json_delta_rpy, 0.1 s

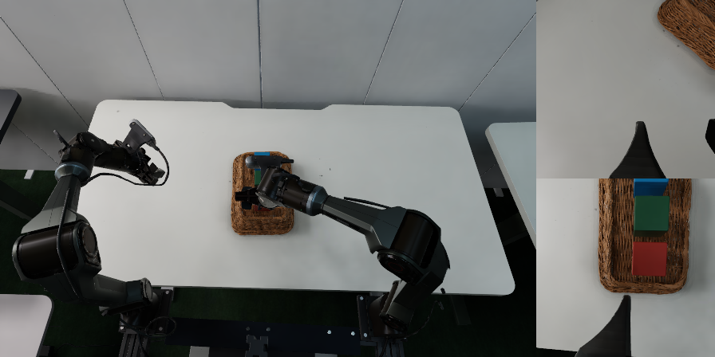R 252 -3 200, 30 7 -95, 5 -100 -6, 81. L 337 314 211, 35 -32 -88, -69 -72 -1, 56. Camera -104 -11 970, 48 1 -88, 3 -100 0

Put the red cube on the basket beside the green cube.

{"right": {"position": {"x": -0.1, "y": -0.4, "z": 0.2}, "grip": 0.84}}
